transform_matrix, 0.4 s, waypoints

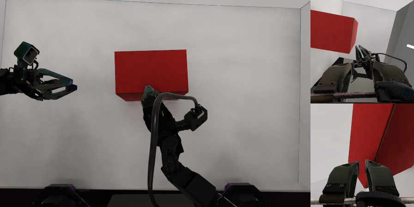R 365 1 265, 81 23 -53, -50 -19 -85, 9. L 385 203 278, 0 -100 -1, 17 0 98, 33. Camera 298 -4 854, 7 -1 -100, -1 -100 1
right matrix: 0.294 -0.501 0.814 0.365 -0.955 -0.187 0.230 0.001 0.037 -0.845 -0.533 0.265; gripper: 0.009
left matrix: 0.985 0.173 0.003 0.385 0.004 -0.005 -1.000 0.203 -0.173 0.985 -0.005 0.278; gripper: 0.033

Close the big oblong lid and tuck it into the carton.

right matrix: 0.294 -0.499 0.815 0.323 -0.955 -0.177 0.237 -0.014 0.026 -0.849 -0.528 0.291; gripper: 0.026
left matrix: 0.985 0.174 0.003 0.385 0.004 -0.004 -1.000 0.202 -0.174 0.985 -0.005 0.278
